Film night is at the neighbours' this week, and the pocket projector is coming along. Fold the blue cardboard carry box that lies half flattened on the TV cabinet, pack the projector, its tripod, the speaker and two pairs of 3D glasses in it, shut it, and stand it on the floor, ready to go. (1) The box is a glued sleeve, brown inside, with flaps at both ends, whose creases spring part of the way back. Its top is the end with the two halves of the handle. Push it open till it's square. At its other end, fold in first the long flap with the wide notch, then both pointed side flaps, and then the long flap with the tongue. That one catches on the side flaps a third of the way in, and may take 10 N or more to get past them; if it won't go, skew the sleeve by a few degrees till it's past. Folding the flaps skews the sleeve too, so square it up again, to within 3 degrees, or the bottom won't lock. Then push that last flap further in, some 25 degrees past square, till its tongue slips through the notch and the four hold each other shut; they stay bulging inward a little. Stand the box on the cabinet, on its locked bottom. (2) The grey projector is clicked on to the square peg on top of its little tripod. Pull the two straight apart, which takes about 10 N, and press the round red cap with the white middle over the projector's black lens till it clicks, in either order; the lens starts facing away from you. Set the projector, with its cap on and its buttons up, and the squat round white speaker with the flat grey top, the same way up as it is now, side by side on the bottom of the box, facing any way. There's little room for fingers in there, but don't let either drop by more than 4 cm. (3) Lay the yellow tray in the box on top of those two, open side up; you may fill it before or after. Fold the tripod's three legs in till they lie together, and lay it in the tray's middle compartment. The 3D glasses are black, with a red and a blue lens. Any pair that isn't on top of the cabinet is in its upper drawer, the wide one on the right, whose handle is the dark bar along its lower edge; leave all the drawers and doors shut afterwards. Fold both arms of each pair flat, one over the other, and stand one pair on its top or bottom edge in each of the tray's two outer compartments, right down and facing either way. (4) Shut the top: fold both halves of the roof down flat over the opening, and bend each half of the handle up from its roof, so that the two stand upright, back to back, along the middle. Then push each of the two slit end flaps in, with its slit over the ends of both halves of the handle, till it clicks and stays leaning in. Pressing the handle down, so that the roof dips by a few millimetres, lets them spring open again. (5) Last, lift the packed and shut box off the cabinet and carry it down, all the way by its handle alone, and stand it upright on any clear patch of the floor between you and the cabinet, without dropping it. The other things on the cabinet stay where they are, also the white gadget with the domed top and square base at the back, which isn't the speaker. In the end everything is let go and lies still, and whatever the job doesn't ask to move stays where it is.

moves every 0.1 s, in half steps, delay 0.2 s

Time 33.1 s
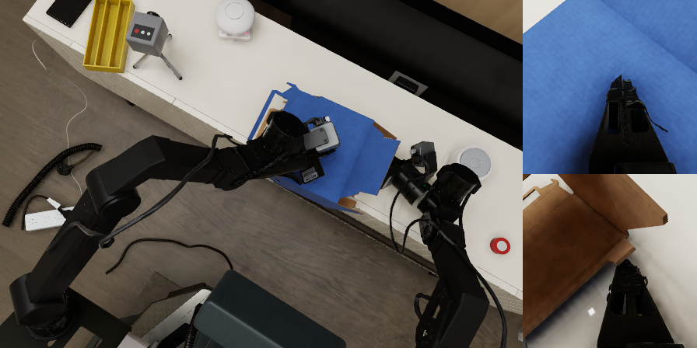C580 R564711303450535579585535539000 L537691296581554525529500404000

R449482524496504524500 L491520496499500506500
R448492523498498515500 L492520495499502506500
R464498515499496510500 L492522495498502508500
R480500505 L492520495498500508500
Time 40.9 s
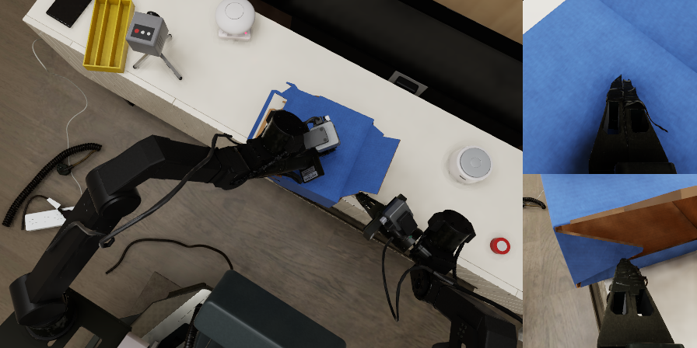C580 R549699276434527570573500569000 L537691296581554525529500404000

R551464514497500495500 L493520493499500506500
R549454519493496493500 L493520493499500506500
R554440528492496491500 L491520494497500507500
R559434532494498490500 L493520493497500507500
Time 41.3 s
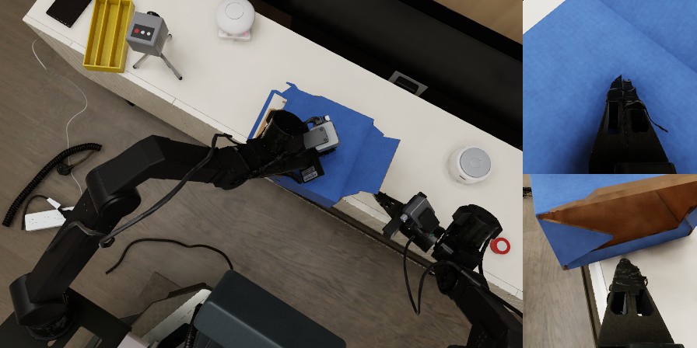C580 R558695276433533567571500570000 L537691296581554525529500404000

R537458522496498493500 L493520493497500507500
R518488510 L491520494497500507500
R502512499 L491520494498500508500
R501516497 L491520494498500508500
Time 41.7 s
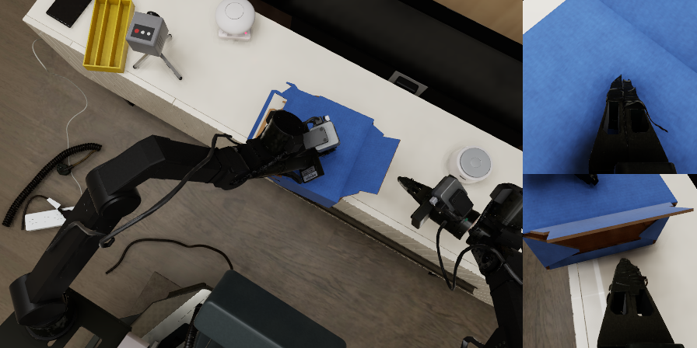C580 R566683281434538565569497572000 L537691296581554525529500404000

R502510499 L493520493497500507500
R502508499 L493520493499500506500
R502506499 L491520494499502506500
L491520494497502507500
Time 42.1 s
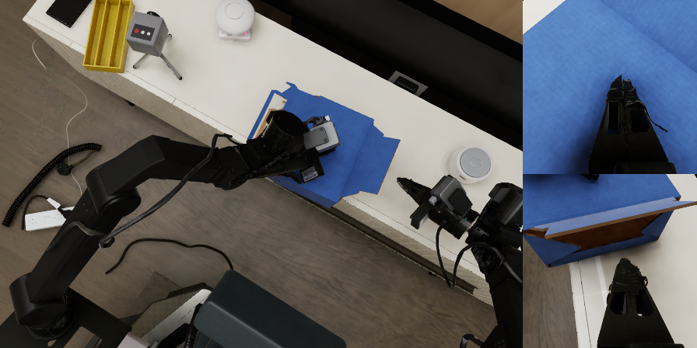C580 R566685281434539564569499572000 L537691296580554525529500404000

L493520493497500507500
L493520493497500507500
L491520494499500506500
L491520494499500506500
L493520493497500507500
L493520493497502507500
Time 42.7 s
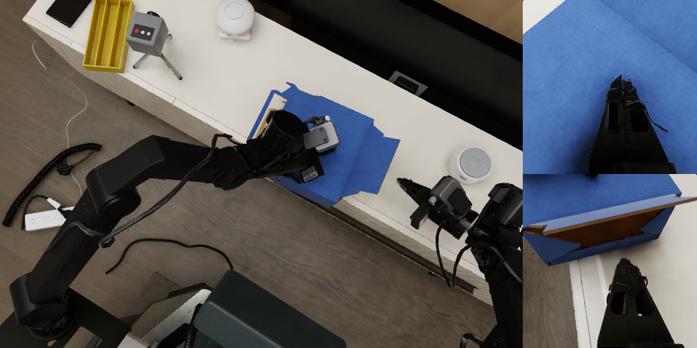C580 R566686281434539564569499572000 L537691296581554525529500404000

L491520494497502507500
R497468507493506493500 L491520494497500507500
R494438513486510485500 L493520493497500507500
R472426524491510485500 L493520493497500507500
